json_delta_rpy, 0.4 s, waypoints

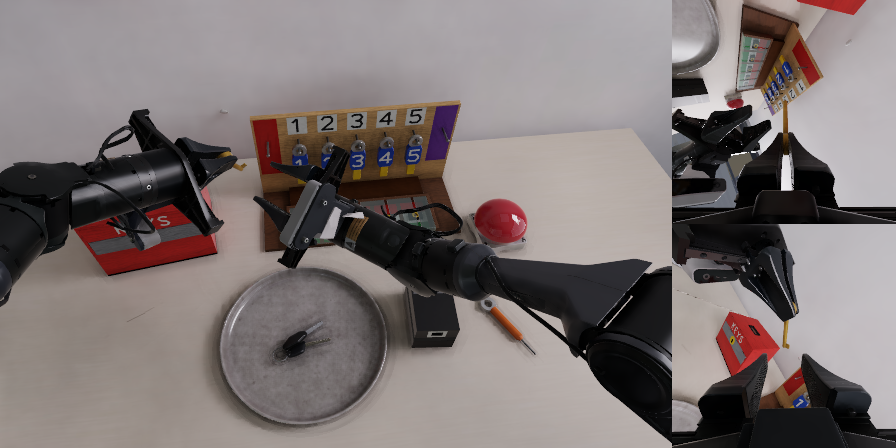R 444 60 237, 66 75 -5, 63 -52 58, 44. L 449 118 285, 63 -65 -41, 77 49 40, 6. Camera 14 24 698, 61 -7 -79, -12 -99 0

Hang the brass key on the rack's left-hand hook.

{"right": {"position": {"x": -4.8, "y": 1.9, "z": 8.7}, "rotation": {"roll": 1.5, "pitch": -0.5, "yaw": 0.6}}, "left": {"position": {"x": -4.6, "y": -4.2, "z": 1.0}, "rotation": {"roll": -0.5, "pitch": 0.0, "yaw": -1.5}, "grip": 0.00}}
